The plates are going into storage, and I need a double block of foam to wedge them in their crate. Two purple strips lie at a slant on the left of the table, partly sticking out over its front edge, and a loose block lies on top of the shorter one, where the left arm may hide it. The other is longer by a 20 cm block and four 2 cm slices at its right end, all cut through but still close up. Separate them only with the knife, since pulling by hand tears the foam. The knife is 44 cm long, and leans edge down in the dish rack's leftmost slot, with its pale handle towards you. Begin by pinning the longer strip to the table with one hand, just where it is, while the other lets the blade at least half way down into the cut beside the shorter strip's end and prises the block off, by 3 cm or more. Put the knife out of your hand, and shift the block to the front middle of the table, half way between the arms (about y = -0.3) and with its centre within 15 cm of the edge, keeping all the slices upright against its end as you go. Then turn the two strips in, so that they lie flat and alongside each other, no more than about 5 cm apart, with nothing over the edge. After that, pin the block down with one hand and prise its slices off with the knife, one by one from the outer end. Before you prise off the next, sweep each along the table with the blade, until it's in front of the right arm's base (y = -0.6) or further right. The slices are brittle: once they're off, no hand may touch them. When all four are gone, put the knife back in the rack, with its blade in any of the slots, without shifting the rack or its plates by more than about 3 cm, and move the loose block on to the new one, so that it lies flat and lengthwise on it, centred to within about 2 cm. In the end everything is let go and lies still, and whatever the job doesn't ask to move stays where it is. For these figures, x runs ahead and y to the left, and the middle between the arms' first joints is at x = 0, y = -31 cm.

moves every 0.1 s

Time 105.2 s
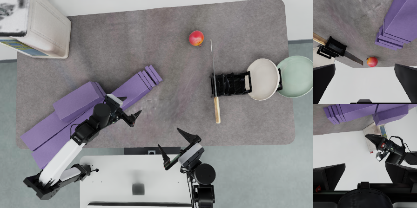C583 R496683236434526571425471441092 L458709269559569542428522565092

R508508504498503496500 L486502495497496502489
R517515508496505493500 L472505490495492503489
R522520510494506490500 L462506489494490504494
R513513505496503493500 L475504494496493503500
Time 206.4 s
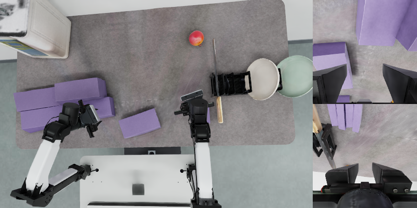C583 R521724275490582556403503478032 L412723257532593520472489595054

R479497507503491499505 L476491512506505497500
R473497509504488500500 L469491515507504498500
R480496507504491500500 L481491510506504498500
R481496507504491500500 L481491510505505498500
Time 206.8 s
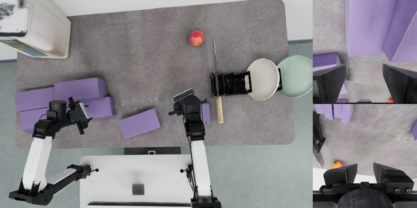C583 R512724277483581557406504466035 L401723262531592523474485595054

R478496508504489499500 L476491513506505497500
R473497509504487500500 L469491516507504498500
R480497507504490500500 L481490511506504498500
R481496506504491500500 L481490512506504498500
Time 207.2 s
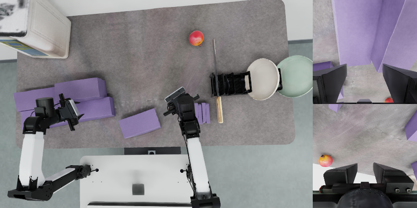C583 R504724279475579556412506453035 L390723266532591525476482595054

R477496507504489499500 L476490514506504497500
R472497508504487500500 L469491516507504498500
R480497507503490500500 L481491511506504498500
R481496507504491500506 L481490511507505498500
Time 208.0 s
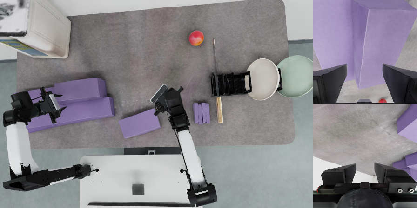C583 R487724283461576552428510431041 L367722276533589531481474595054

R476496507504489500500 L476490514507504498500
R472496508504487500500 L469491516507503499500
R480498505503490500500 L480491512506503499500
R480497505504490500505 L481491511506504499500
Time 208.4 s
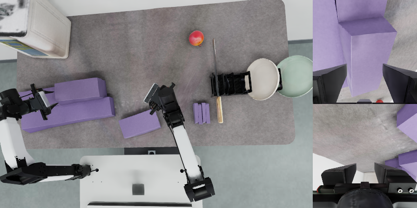C583 R479724285454574549438513422042 L356722280533588534483470594054

R476497506504489500505 L476491514507504498500
R471497507504487500500 L468493516507503499500
R480497505503490501500 L480492511506503499500
R478498506503489500500 L489504508505503498500
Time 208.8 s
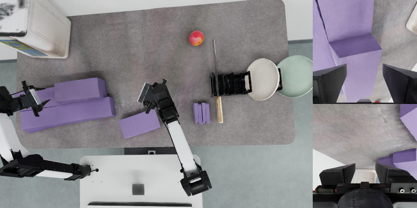C583 R470724287447572545450516415045 L346723284533587537485466593054

R471498507504486500500 L491516508505503498500
R471499505504486500500 L488520508505502499500
R469499505504484500500 L494506507505502499500
R465498508504483500500 L500494506505502499500
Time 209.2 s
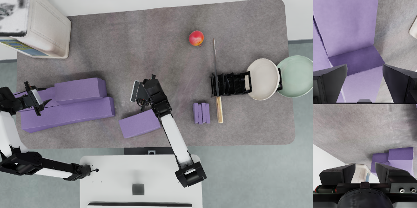C583 R459723290439570538466521408045 L342731286534586538486465593054

R472500504503486500500 L503491504504501499500
R472501503502486500506 L502491503504501499500
R467499506503484499506 L503491503503501499500
R473501504503486499500 L503491503503501499500
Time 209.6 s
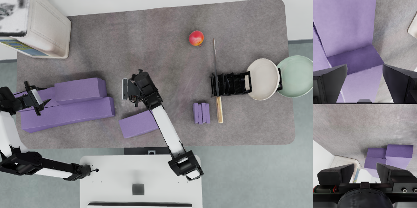C583 R447723292433569529484525405050 L342730286535585539487463592054

R472502501502485499500 L502492502503501499500
R468501505503484500500 L502495501
R473502503502486500500 L501497501
R472505500501487499500
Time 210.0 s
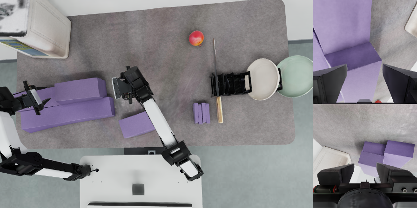C583 R436723294429567520501530405051 L342729287536584540487462591054

R468505502502487499500
R466508502502487499500
R478508498499492499500
R483508497498496499505
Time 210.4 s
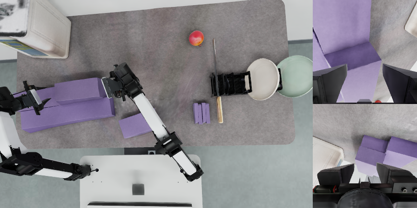C583 R425725296427567513514533406052 L342729287536584541487461591054

R484507499499498500505
R483509499
R485509498
R488508500499499499500
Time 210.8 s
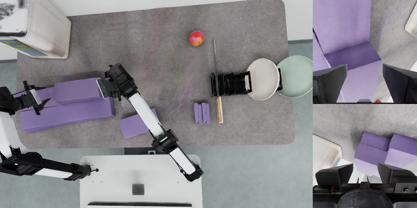C583 R419726295426567511516534407055 L343729287536584541487461591054

R492507501
R494508500
R493507500
R493507500
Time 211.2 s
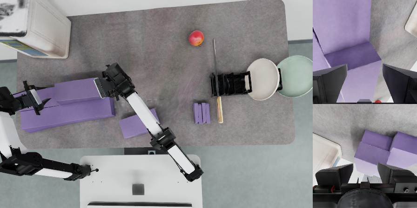C583 R416727296426567511517534408055 L343729287536584541487461591054

R493508499
R496507500
R498506500
R500505500
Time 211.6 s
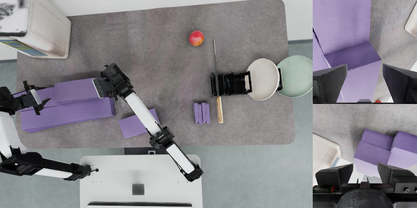C583 R414728296426567511517534408055 L343729287536584541487461591054

R501505500
R501505500
R501505500
R501504500
R500504499
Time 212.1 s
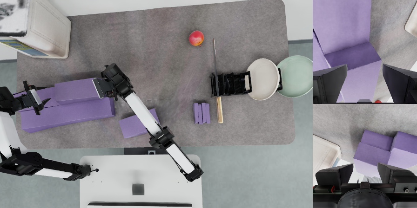C583 R414729296427568511517533407055 L342729287536584541487461591054

R500503500
hold
hold
hold
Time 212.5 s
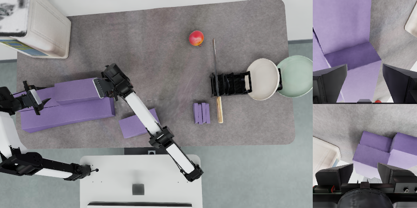C583 R414730296427568510517532407055 L342729287536584541487461591054

R500498500
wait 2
R498510496500502501500 L500512499500502500500
R497522491500505500500 L500525498500504500500
R495525496502504501500 L501531499500503500500
R493524500502502502500 L502531502
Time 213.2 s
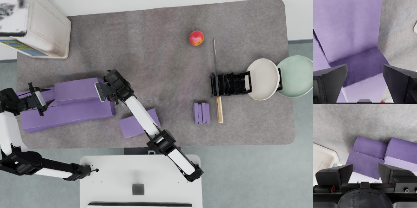C583 R413738292428569512514531406055 L343737285537584539489462592054

R491516502 L507520503
R487509502 L513511504
R486503500 L514503504
R486501499 L512500503
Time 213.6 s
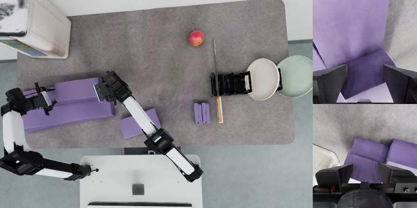C583 R409742293428568514513532406055 L347741287537584539491461592054

R489500499 L510500502
R489500498 L513501501
R490499497 L512500501
R491499496 L512500500
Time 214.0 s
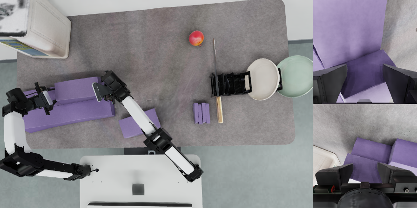C583 R408742294429569515511532406055 L346741287534585540490460591054

R492488496 L512490500499501497500
R492477496 L512479500499502497500
R492470495501497502500 L512472499500502496500
R492469494500497502500 L512472498499502496500
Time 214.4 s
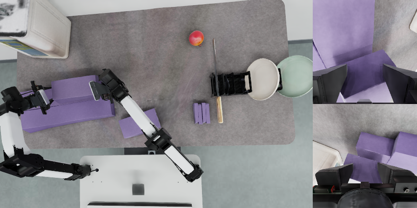C583 R408735295429569516511533406055 L346734288532585541490460591054

R492482493500497502500 L513484497498502496500
R493494492499497502500 L514495497498502495500
R492498493499497502500 L513501498499502495500
R492496494500497503500 L512500499499502496500
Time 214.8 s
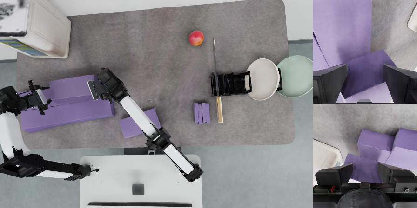C583 R408733294430570515511532406055 L346731287533585540490461591054

R492496494500497503500 L512500500500502496500
R491495494501497503500 L512499500500502496500
R491494495501497503500 L511499500500502496500
R492494495501497503500 L510498500500501496500
R492495495500498503500 L510499500500501496500
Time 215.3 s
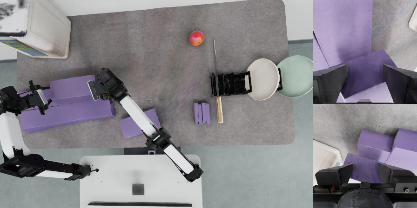C583 R408733294430570515511532406055 L347731287533585540490461592054

R492495495500498503500 L510498500500501496500
R493495495500498503500 L509498500500502497500
R493495495500498503500 L509498500500502497500
R493496495500498502500 L509498500500502497500
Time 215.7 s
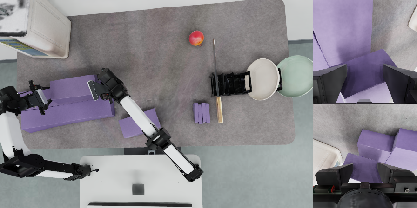C583 R408733294430570515511532406055 L347731287533585540490461592054

R493496495500498502500 L509499499500502497500
R493496495500498502500 L509499499500502497500
R493497495500498502500 L509499500500502497500
R493497495500498502500 L509499500500502497500
R493497495500498502500 L509498500500502497500
R493497495500498502500 L509498500500502497500
R493497495500498502500 L509499499500502497500
R493497495500498502500 L509499499500502497500
R493497495500498502500 L509499499500502497500
R493497495500498502500 L508499499500502497500
R493497495500498502500 L508499500500502497500
R499497491500498502500 L516499496500502497500
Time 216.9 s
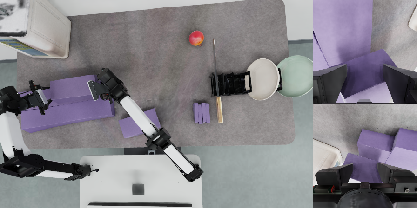C583 R409733294430570515511532406055 L347732287533586540490461592054

R506497487500498502500 L524498492500502497500
R515494484501497503500 L533497487501501497500
R521493483501496504500 L539497484502500496500
R513492487501496505500 L531497489501500496500
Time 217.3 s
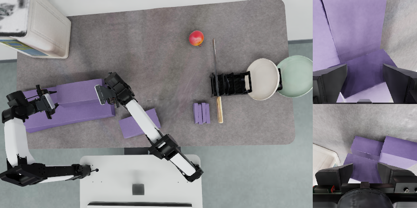C583 R418734289431571515512531406055 L357731281533586540489461592054

R512492486501496505500 L530497489501500496500
R517493481500495505500 L535499485500500497500
R513491484500495505500 L531497488501500497500
R513490484501495506500 L531497488501500496500
